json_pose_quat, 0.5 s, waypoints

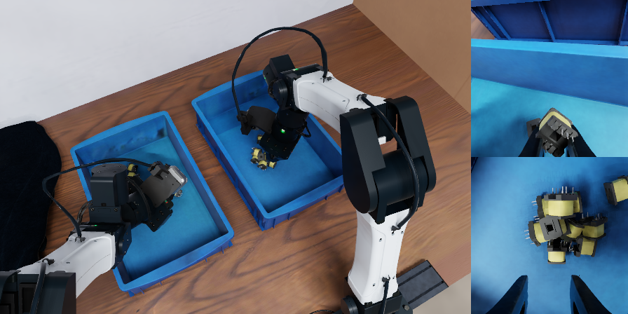R 378 -289 74, 11 11 -99, 54 -84 -3, 25. L 397 -47 84, 39 -72 -57, -92 -29 -26, 14. Camera -16 12 834, 47 -24 -85, -46 -89 0
{"right": {"position": [0.378, -0.289, 0.074], "rotation": [0.038, -0.956, -0.282, -0.069], "gripper": 0.025}, "left": {"position": [0.397, -0.047, 0.084], "rotation": [0.169, 0.679, -0.570, 0.431], "gripper": 0.014}}

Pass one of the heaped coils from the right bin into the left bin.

{"right": {"position": [0.380, -0.289, 0.078], "rotation": [0.029, -0.953, -0.291, -0.075], "gripper": 0.024}, "left": {"position": [0.390, -0.041, 0.055], "rotation": [0.146, 0.689, -0.577, 0.413], "gripper": 0.009}}
